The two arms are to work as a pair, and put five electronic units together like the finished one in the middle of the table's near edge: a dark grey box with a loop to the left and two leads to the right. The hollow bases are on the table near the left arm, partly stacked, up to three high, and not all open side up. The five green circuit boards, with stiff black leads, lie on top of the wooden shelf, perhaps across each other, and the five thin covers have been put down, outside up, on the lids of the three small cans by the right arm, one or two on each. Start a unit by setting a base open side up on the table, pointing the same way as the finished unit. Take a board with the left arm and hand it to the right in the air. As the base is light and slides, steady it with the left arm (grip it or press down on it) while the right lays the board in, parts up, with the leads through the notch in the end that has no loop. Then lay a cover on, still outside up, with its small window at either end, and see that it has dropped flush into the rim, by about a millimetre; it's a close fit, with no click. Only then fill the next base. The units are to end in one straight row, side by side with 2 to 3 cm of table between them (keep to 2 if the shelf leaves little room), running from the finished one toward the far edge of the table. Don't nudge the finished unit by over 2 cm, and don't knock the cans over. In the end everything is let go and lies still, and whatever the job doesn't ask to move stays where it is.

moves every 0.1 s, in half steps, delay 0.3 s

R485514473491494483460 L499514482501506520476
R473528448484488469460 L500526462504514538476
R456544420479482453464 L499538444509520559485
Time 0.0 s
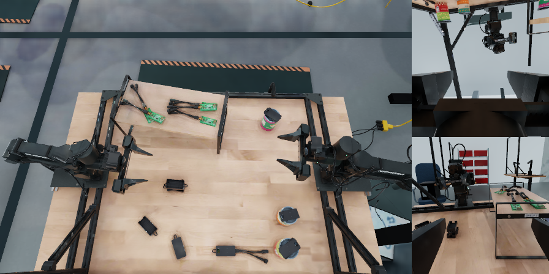C565 R564700335401496513513503599080 L460703317599504490510488599080

R449556403479480441483 L498552434512522571500
R444560389486480433494 L494554424516524577500
R444562391492484431500 L494558424520524581500
R446562391502486434500 L494554424524522579500
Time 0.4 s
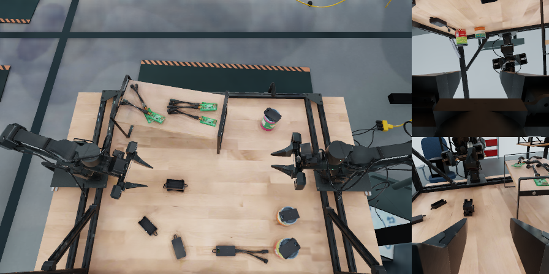C565 R558706323403522503505512599037 L460709308592534481524490596057

R446562393507486436500 L494556424528522578500
R451554403515488445500 L492554423532522576500
R458546416519490453500 L492552427536522574500
R469536436516492465500 L490550427540520572500
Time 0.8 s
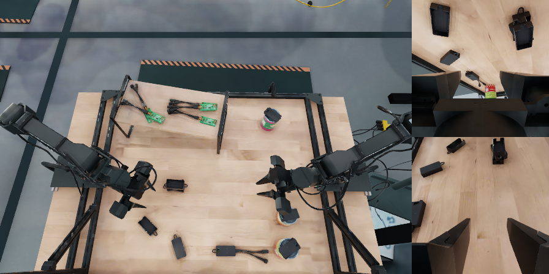C565 R547720301424565493501513599033 L459722293555581478544495590057

R477526453513494475500 L492548427542520570500
R489516473509496486500 L493542438541516558500
R497504488 L493536448537514548500
L496526458530512538500
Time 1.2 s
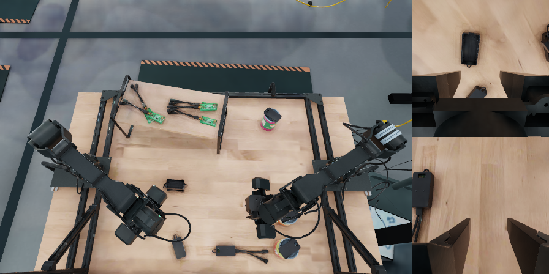C565 R540728286448585497497502600033 L458733279504600498558499582057

L500522464526510529500
L499512482515506517500
L498504494506502504500
hold
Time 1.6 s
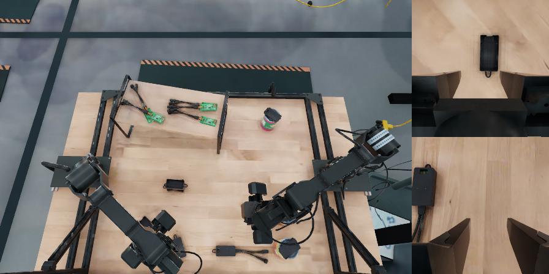C565 R539729284451587499495499600033 L457739269476595520565500576057

hold
hold
hold
L501512516
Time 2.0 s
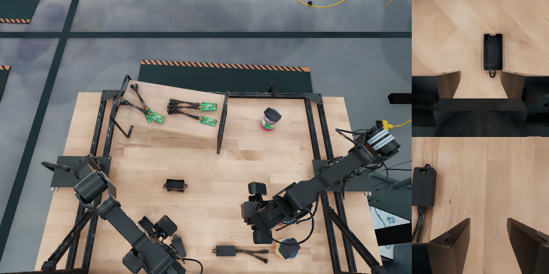C565 R539729284451587499495499600033 L457741267469591527566500575057

L500524530
L498536538
L498540536
L499534520
L500528506
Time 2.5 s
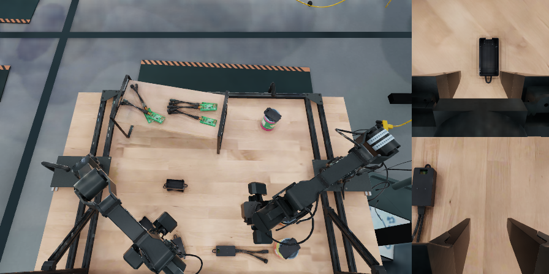C565 R539729284451587499495499600033 L456743270469591528566500575057

L500516500
L500506502
hold
hold
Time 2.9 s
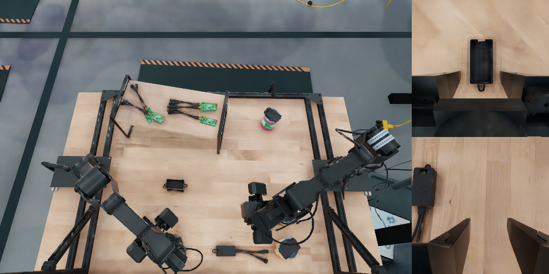C565 R539729284451587499496499600033 L456750274469591527566500575057

hold
L500504500
L500508498
L500508500
L498508500
L500508500
L500508500
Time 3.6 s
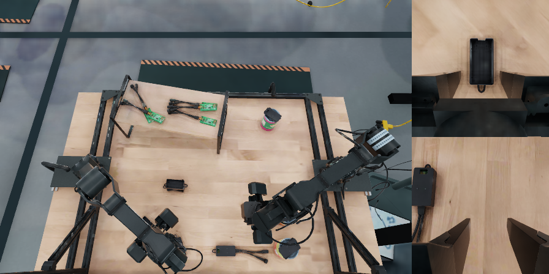C565 R539729284451587499496499600033 L456752274469591527566500575057

L500508500
L500510500
L500500500
L500500500
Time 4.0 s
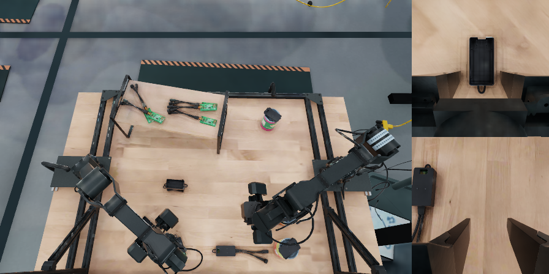C565 R539729284451587499496499600033 L456753274469591527566500575057

L500500500
hold
hold
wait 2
L502498500
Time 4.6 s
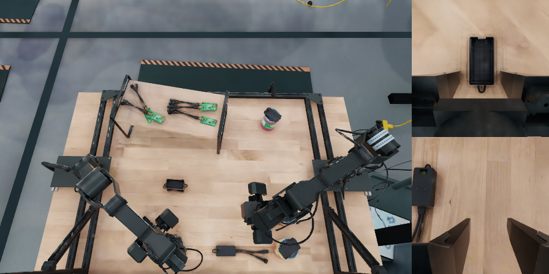C565 R539729284451587499496499600033 L456753274469591527566500575057

L500496500
L500498500500500500460
L500498500500500500460
L500498500500500500460
L500498500500500500466
L500498500500500500466
L498500502500500500466
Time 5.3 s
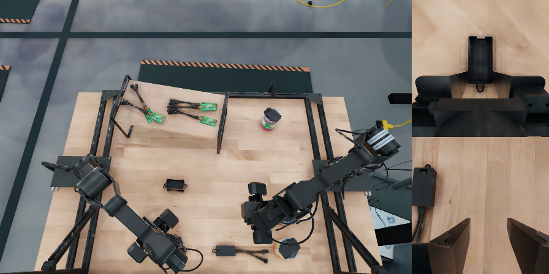C565 R539729284451587499496499600033 L456752274469591527566500575035

L500500502
hold
hold
hold
hold
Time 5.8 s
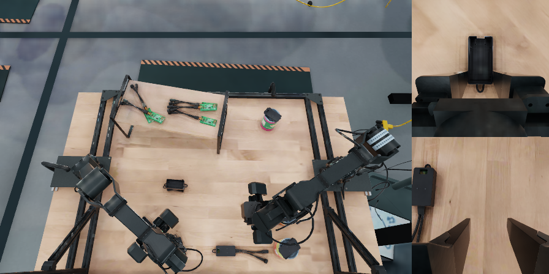C565 R539729284451587499496499600033 L456752274469591527566500575035

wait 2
L506474500496506500490
L512448499494512500490
L540458496480544499490
L566480496470570496490
L584496497468586494490
L586500497470590492490
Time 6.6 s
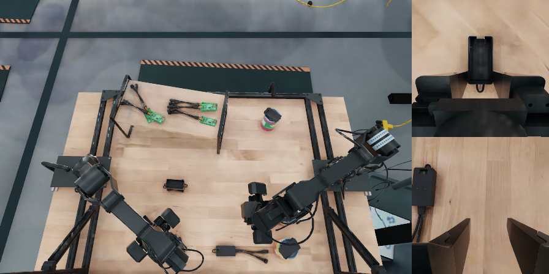C565 R539729284451587499496499600033 L458748274471592526569501573035

L586502497477594489490
L586502497481594487490
L586502495487592483490
L588502495491592481490
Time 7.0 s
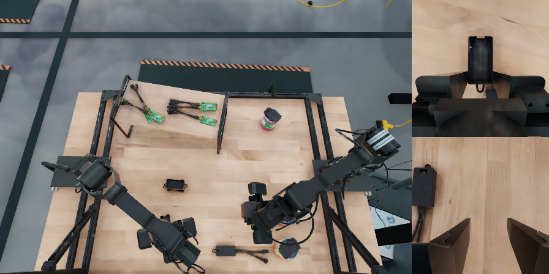C565 R539729284451587499496499600033 L475745273488598517598509517035

L588500495499594480490
L590500495503594478490
L588500495509592476490
L588500495513592475490
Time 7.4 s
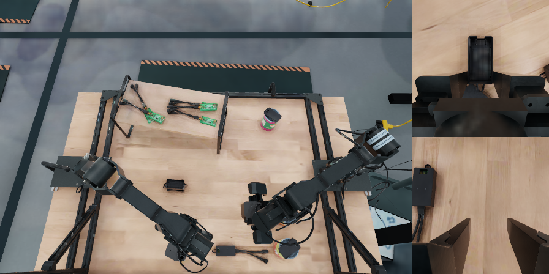C565 R539729284451587499496499600033 L492745272508599509588496453035

L578500496517580475490
L568502500519568479490
L548504499515546485490
L532504498511532489490
